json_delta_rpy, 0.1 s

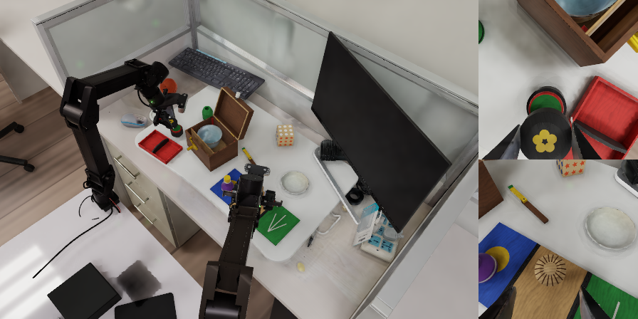R 321 -93 96, 66 39 -64, 51 -86 -1, 55. L 330 338 77, 21 -28 -94, -77 -64 2, 45. Camera -150 -491 1063, 43 43 -79, 71 -70 0

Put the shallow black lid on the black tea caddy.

{"left": {"position": {"x": -0.6, "y": 0.4, "z": -0.9}, "rotation": {"roll": 0.0, "pitch": 0.2, "yaw": 0.4}, "grip": 0.38}}
